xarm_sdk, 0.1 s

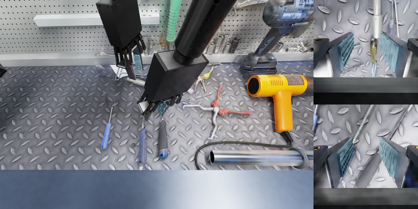R 334 11 65, 7 26 -96, 47 -86 -20, 38. L 477 72 91, -4 -8 -100, 90 -44 0, 38. Base. Head 0 55. Camera 112 0 422, 57 1 -82, 0 -100 -1
right.set_servo_cartesian([334.5, 11.3, 65.3, -168.5, -10.6, 26.7])
right.set_gripper_position(386)
left.set_servo_cartesian([476.8, 72.3, 90.9, -179.9, 5.2, 63.7])
left.set_gripper_position(383)
base.move(0.0, 0.0, 0.0)
head.move(0.0, 55.0)

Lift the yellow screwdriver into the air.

right.set_servo_cartesian([363.5, 14.2, 65.7, -167.5, -16.5, 34.7])
right.set_gripper_position(409)
left.set_servo_cartesian([477.0, 72.5, 91.1, -180.0, 5.2, 63.6])
left.set_gripper_position(402)
head.move(0.0, 54.9)
